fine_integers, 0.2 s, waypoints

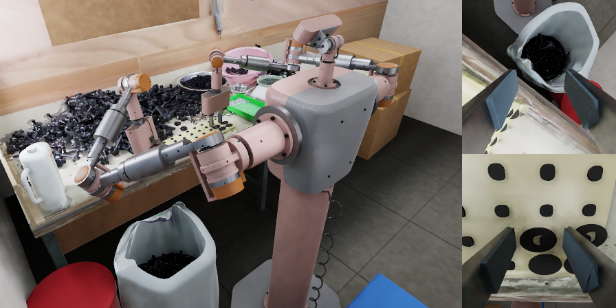R 540 -18 35, 10 -1 -100, 9 -100 2, 45. L 390 375 67, -27 -5 -96, -66 73 15, 46. Camera -487 752 740, 63 -53 -56, -64 -77 0
53980,-1846,3550,31159,1425,1527,4500,39009,37468,6733,10571,-26640,-849,4612

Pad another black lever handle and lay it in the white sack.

53984,-1840,3566,31159,1429,1525,4614,43461,36331,5964,13812,-26918,-1063,4588
